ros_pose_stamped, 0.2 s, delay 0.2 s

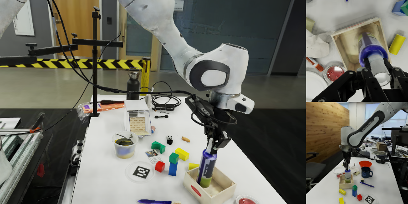R 683 41 185, 1 -1 -100, -6 100 -1, 25. Camera 354 -507 607, 18 90 -41, 98 -15 9
pose: {position: {x: 0.6831, y: 0.0411, z: 0.1848}, orientation: {x: -0.031, y: 1.000, z: -0.005, w: 0.005}}
gripper: {position: 0.0253}

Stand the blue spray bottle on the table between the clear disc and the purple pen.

pose: {position: {x: 0.6809, y: 0.0410, z: 0.2431}, orientation: {x: -0.033, y: 0.999, z: -0.002, w: 0.001}}
gripper: {position: 0.0003}
